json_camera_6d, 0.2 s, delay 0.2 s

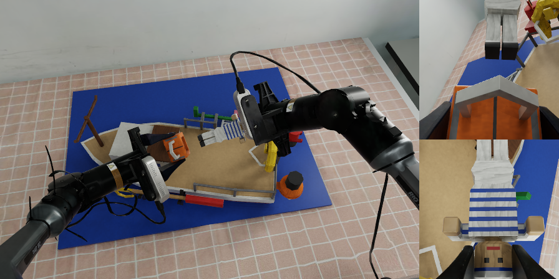R 84 -31 641, -49 8 87, -35 -93 -11, 24. L -79 20 676, 77 -35 54, 33 93 13, 53. Camera 779, 0 -54 -84
{"right": {"position": [0.084, -0.031, 0.641], "rotation": [-0.802, 0.355, -0.480, -0.345, -0.932, -0.112], "gripper": 0.024}, "left": {"position": [-0.079, 0.020, 0.676], "rotation": [0.549, -0.078, -0.832, 0.334, 0.933, 0.133], "gripper": 0.053}}

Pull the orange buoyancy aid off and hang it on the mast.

{"right": {"position": [0.081, -0.012, 0.665], "rotation": [-0.895, 0.090, -0.437, -0.119, -0.992, 0.040], "gripper": 0.000}, "left": {"position": [-0.123, 0.030, 0.663], "rotation": [0.644, -0.144, -0.751, 0.493, 0.829, 0.263], "gripper": 0.013}}
